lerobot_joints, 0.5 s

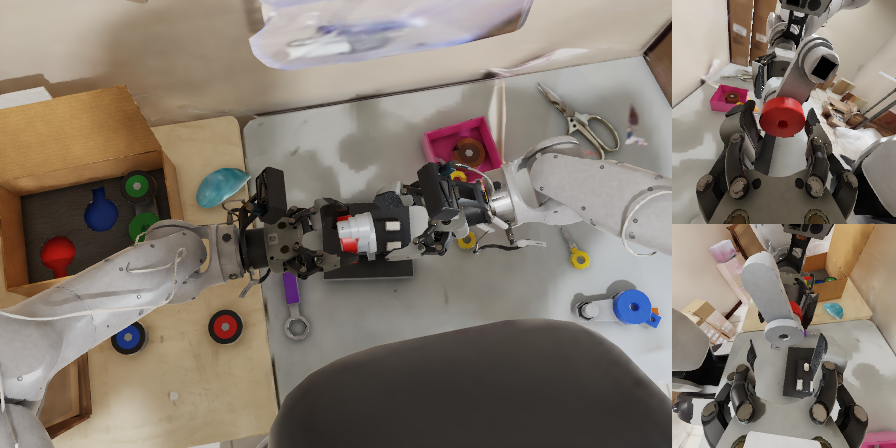R joints -9 -42 -25 -82 -37 -45 -29, 375 -62 209, -5 96 -26, 99 1 -17, 79. L joints 15 -63 35 -66 28 -42 54, 373 -12 206, -1 -100 1, -94 1 35, 61. Camera 183 36 1088, 23 -4 -97, -16 -99 0
{"right_j1.pos": -8.5, "right_j2.pos": -41.9, "right_j3.pos": -25.3, "right_j4.pos": -81.8, "right_j5.pos": -36.8, "right_j6.pos": -44.6, "right_j7.pos": -28.7, "right_grip.pos": 66, "left_j1.pos": 15.4, "left_j2.pos": -62.8, "left_j3.pos": 34.6, "left_j4.pos": -65.8, "left_j5.pos": 28.0, "left_j6.pos": -41.6, "left_j7.pos": 53.5, "left_grip.pos": 51}

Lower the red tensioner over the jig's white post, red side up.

{"right_j1.pos": -5.2, "right_j2.pos": -41.1, "right_j3.pos": -29.5, "right_j4.pos": -81.7, "right_j5.pos": -37.3, "right_j6.pos": -45.1, "right_j7.pos": -32.0, "right_grip.pos": 66, "left_j1.pos": 15.4, "left_j2.pos": -62.8, "left_j3.pos": 34.6, "left_j4.pos": -65.8, "left_j5.pos": 28.0, "left_j6.pos": -41.6, "left_j7.pos": 53.6, "left_grip.pos": 17}
